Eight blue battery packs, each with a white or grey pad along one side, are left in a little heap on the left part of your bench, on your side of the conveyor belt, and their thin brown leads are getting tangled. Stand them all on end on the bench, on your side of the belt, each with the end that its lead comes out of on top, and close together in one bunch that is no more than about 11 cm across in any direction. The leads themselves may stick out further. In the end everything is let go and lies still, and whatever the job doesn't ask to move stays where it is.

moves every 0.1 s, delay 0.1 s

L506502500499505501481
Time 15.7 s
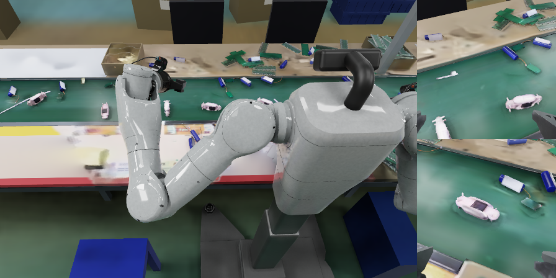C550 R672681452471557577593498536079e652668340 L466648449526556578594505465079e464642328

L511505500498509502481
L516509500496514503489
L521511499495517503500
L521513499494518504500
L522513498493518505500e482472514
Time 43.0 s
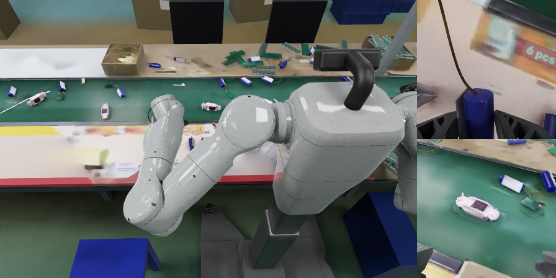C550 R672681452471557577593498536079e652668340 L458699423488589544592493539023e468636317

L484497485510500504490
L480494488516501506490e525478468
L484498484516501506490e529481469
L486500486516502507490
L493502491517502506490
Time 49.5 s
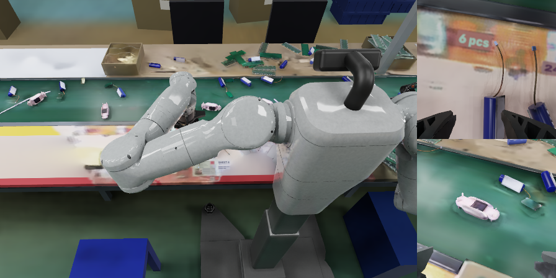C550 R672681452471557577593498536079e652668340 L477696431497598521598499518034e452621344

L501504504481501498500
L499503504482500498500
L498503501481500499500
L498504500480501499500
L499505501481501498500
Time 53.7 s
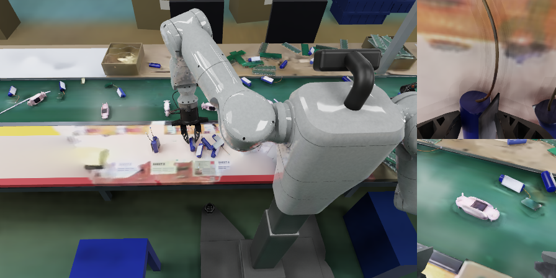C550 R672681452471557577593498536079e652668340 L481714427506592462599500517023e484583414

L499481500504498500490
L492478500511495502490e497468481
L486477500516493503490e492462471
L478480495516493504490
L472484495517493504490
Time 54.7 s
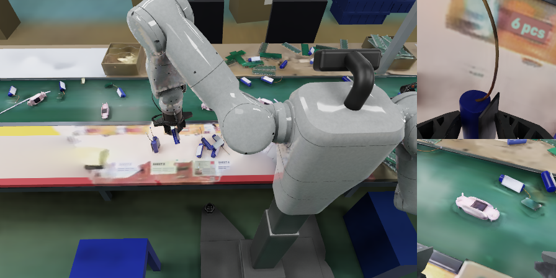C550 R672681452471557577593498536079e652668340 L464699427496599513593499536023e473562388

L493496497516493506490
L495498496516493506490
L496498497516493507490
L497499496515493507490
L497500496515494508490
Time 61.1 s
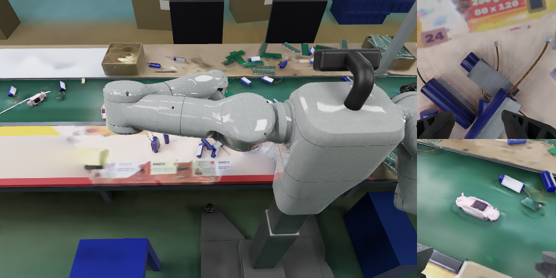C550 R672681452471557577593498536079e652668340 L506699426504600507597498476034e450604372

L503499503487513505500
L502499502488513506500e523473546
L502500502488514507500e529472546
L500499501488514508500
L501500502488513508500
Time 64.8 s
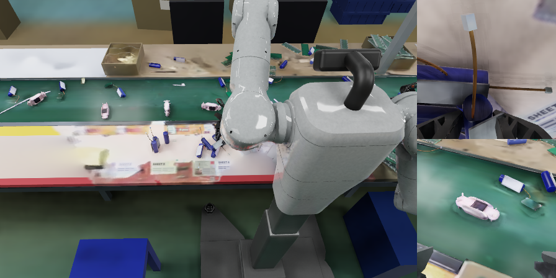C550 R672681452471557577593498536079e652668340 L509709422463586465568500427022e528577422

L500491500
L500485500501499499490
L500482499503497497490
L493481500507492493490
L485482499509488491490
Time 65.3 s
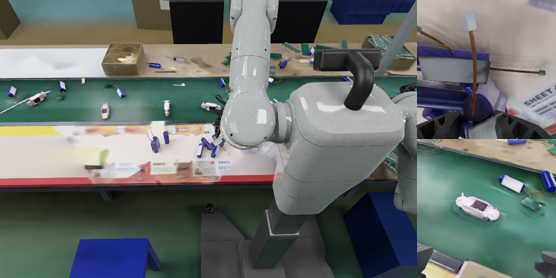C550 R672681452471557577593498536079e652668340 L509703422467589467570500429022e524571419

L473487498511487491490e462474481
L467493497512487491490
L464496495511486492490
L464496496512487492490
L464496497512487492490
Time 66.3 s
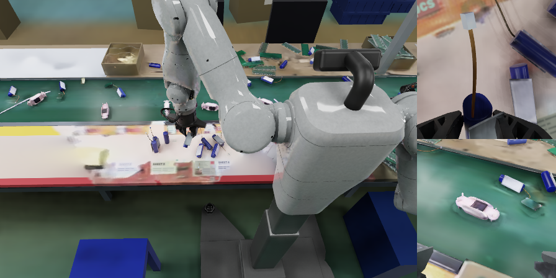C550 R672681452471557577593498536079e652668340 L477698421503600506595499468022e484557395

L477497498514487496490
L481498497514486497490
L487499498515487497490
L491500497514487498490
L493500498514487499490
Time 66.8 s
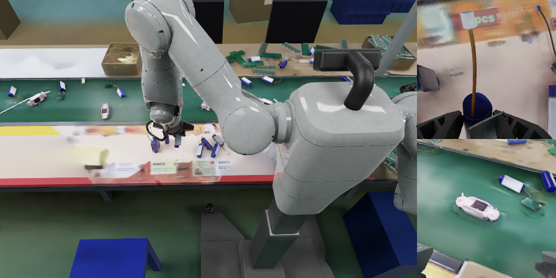C550 R672681452471557577593498536079e652668340 L467697421505594534600499490022e474558383

L496500499514487499490
L496500498514487499490
L497501498515488500490
L496502498514487501490
L497503497513487501490
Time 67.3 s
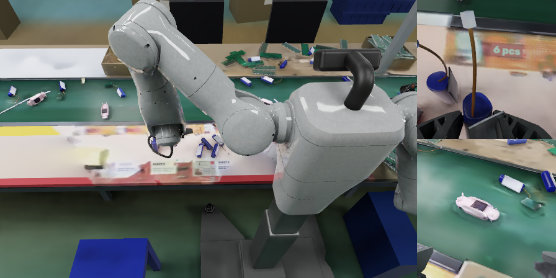C550 R672681452471557577593498536079e652668340 L463696422492579561599498516022e464566376

L498503498514488503490
L498504498514488503490
L500506498513488503490
L500506499513487504490e478545484
L501506500511489503490e479544475
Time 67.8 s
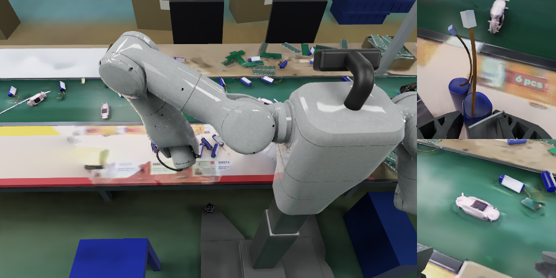C550 R672681452471557577593498536079e652668340 L462697423473561574594499535022e455581375

L498504502510490503490
L497503504506495502490
L498505502
L498504502e498507489
L499504502e497508488
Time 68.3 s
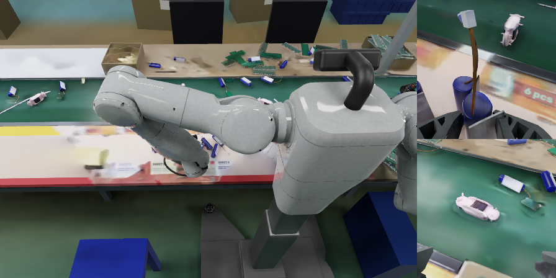C550 R672681452471557577593498536079e652668340 L461699423463552577590498544022e449595367

L498503503
L498503504
L498504502
L499504503
L499502503
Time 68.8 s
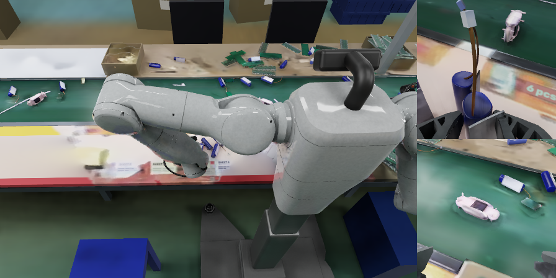C550 R672681452471557577593498536079e652668340 L460702424463552577589498545022e449598363

L499500502
hold
hold
L498503504
L495507507
L496507506
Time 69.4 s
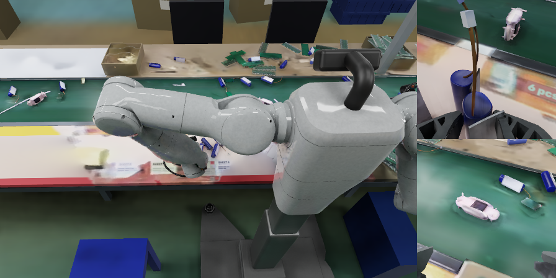C550 R672681452471557577593498536079e652668340 L460703425463552577590498544022e448599363

L497505504
L499503502
L500501501
L500501501501500500514
L500500501500500500507
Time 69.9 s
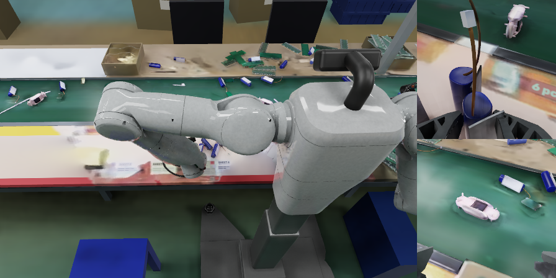C550 R672681452471557577593498536079e652668340 L459705426463552577590498544022e448602362

hold
hold
hold
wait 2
L502494497
L503489494
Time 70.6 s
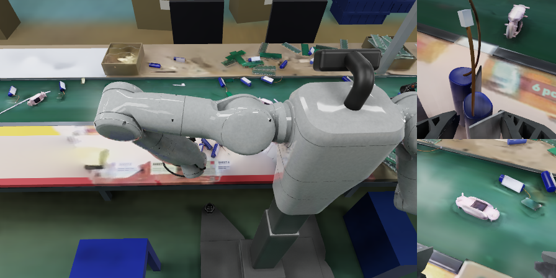C550 R672681452471557577593498536079e652668340 L459705426463552577590498545028e448602361

L512487491e501492500
L521486490e500496498
L530493496497497498500
L534501500495496497500
L532500505497497496500
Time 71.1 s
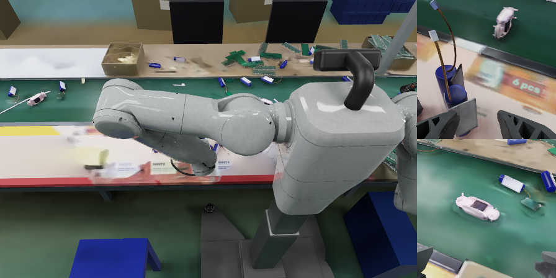C550 R672681452471557577593498536079e652668340 L468700423461554574588499547028e448601361

L531501505496497496500
L534502504494496496500
L531501504496497496500
L531501505496496496500
L534502504494495497500
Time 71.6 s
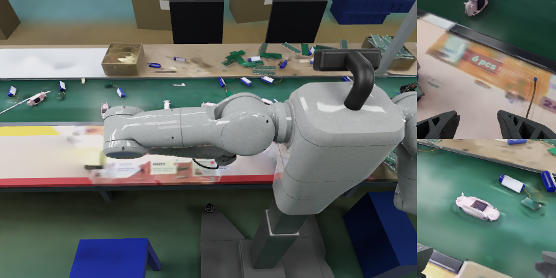C550 R672681452471557577593498536079e652668340 L484701425460563567586499552028e449618356

L530500506496497496500e516552480
L526501505496496495500e521550480
L525503501493494495500
L522502502494496496500
L511503500497495498500e555551455
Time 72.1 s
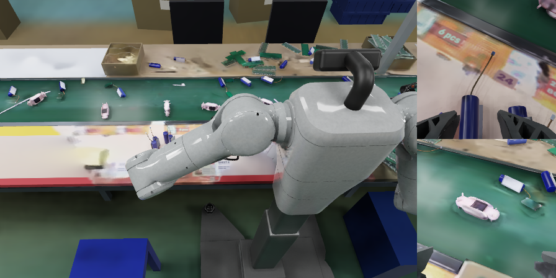C550 R672681452471557577593498536079e652668340 L500701427461572558583500556028e461646345

L505504497498496499500e539529472
L505504497
L504502499
L504503499e518509489
L505503499e522510486
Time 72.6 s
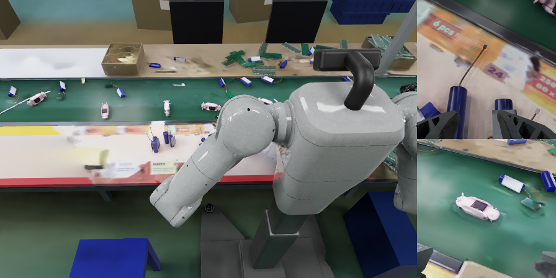C550 R672681452471557577593498536079e652668340 L503702428460573555581500559028e476659334

L504504498
L504503499
L505502499e521508488
L505502499e527509484
L505505497
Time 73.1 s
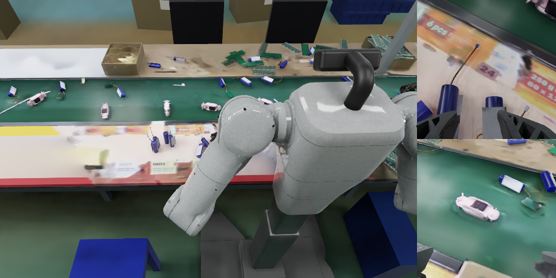C550 R672681452471557577593498536079e652668340 L506702428460573555581500559028e486664329

L504504498
L505503499e522505490
L505503500e528506487
L504506498
L503505499
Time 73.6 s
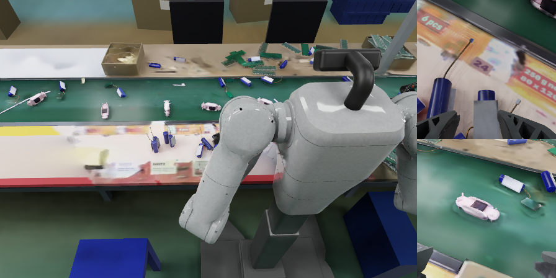C550 R672681452471557577593498536079e652668340 L508702428460574555581499559028e496666325

L504505500e521502491
L504505501e527503489
L503508498
L501507499
L501506500e518500493
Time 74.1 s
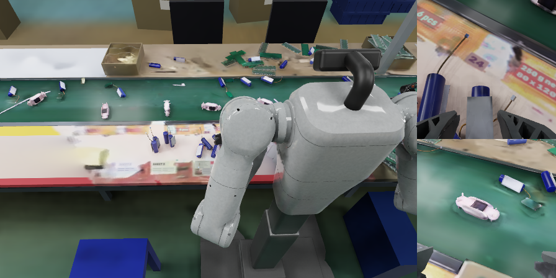C550 R672681452471557577593498536079e652668340 L509704429460574555581500559028e503668322

L501504500e517500493
L501505497
L500503498
L500502498
L500502499
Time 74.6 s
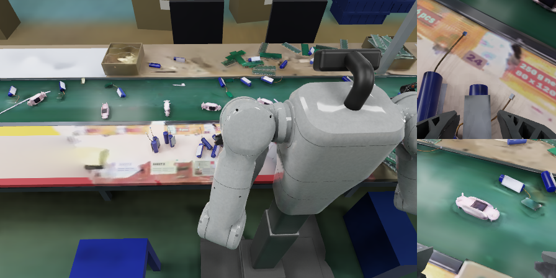C550 R672681452471557577593498536079e652668340 L510705429460574555581500559028e507668321

hold
L495510505500500500505
L491519511500500500505
L490518511
L492512509e509503502
L494509507e511502501
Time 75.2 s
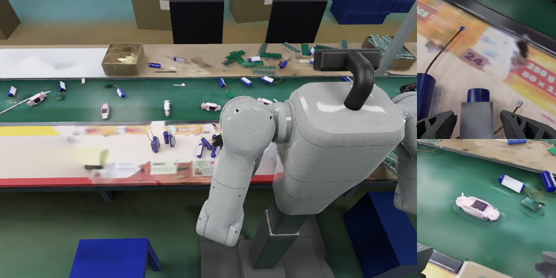C550 R672681452471557577593498536079e652668340 L507711433460574555581500559033e506669323

L494509505
L496506504
L498503503
L499501502500500500468
L499500501500500500468
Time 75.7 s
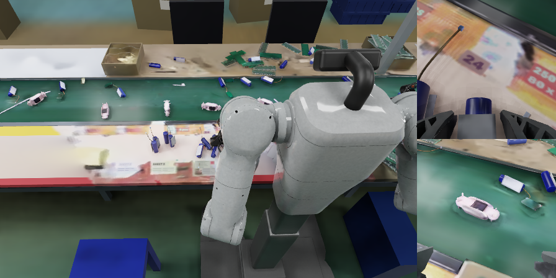C550 R672681452471557577593498536079e652668340 L505714435460574554581500559026e509670324

L500500501500500500482
L500500501500500500482
L500500501500500500482
L500497501
L500495501
L500493501499503499490
L501492501498506498490e501498497
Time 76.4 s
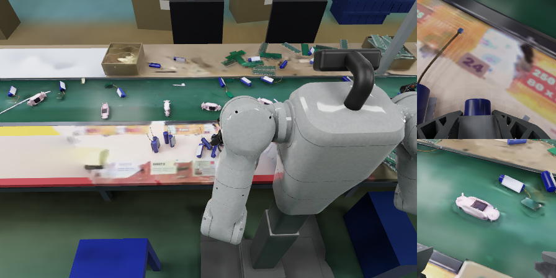C550 R672681452471557577593498536079e652668340 L505714435461575554581500558020e508670324

L499490501497511497490e493497496
L500490500494515496490
L496486500494517498490
L497484502494517497490e469495508
L497483501494516498490e467496513
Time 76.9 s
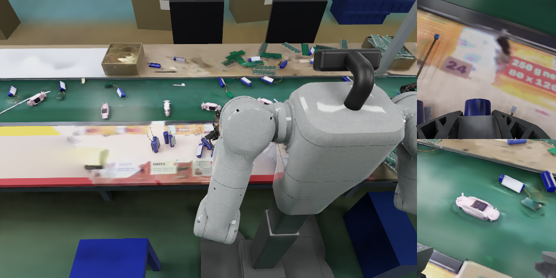C550 R672681452471557577593498536079e652668340 L507710434481583553594499535020e501668325

L494481503495516500490
L495481502494517499490
L492479502493517501490e426465530
L488479501493518502490e428453529
L485481499494518502490
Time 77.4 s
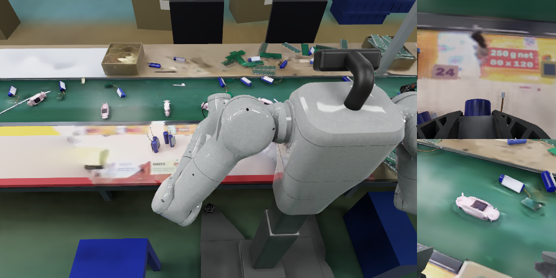C550 R672681452471557577593498536079e652668340 L507702433501590543600497504020e474656335

L481484496494517503490
L480488493492517503490e454423519
L479489492492517503490e464420520
L478489492492517504490
L480490491492517505490
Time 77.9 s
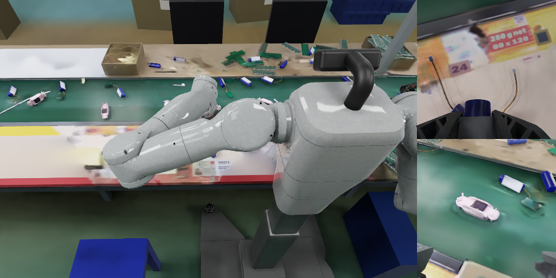C550 R672681452471557577593498536079e652668340 L499694431511595530596498472020e451623345

L481490491491518505490
L483490489490522505490e498439523
L484489489488527505490e501435528
L484490487486532506490e502440532
L482492485485536508490e504446534
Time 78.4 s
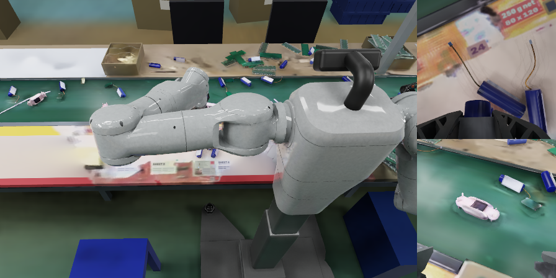C550 R672681452471557577593498536079e652668340 L490690428509597522590501457020e449604348

L482496484484538509490e505453537
L481500483483539510490e506458539
L480505482484537511490e508462539
L480508483486533511490e510465537
L482509486490526510490e511471531
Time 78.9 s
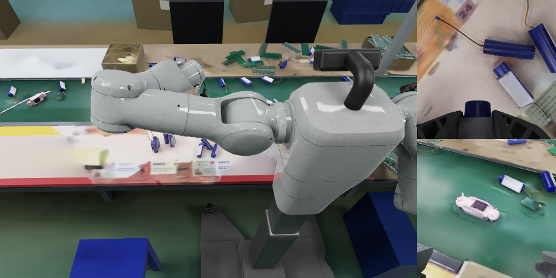C550 R672681452471557577593498536079e652668340 L482689423502600503562501421020e451588358

L484509489494519508490
L484508490495517508490
L484507491495517508490
L485506491496518508490
L485506490497518508490
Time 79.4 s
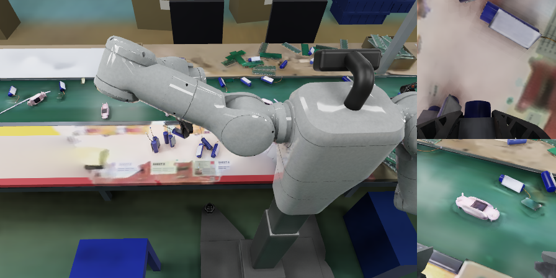C550 R672681452471557577593498536079e652668340 L472693419485599495530500404020e455577369

L485507489497518508490
L485508489498517508490
L485507489498517508490
L486507488498518508490
L487506489499518508490
